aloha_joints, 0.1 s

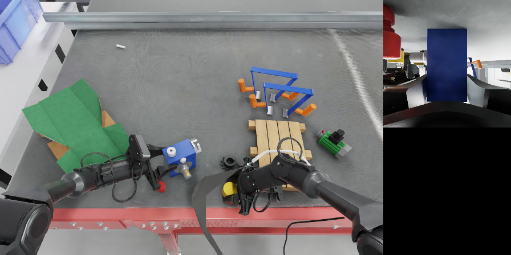R joints 11 86 -40 42 39 87, 256 -148 29, 15 48 -86, 96 -29 0, 42. L joints -14 111 -50 72 -55 -34, 357 27 74, 32 -89 -32, 94 33 0, 54. Camera 0 -9 746, 57 -5 -82, -10 -99 -1
[-0.243, 1.929, -0.881, 1.249, -0.958, -0.601, 0.66, 0.201, 1.500, -0.700, 0.741, 0.686, 1.525, 0.52]

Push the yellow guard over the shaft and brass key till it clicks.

[-0.243, 1.929, -0.881, 1.249, -0.958, -0.601, 0.16, 0.203, 1.490, -0.703, 0.733, 0.694, 1.535, 0.00]
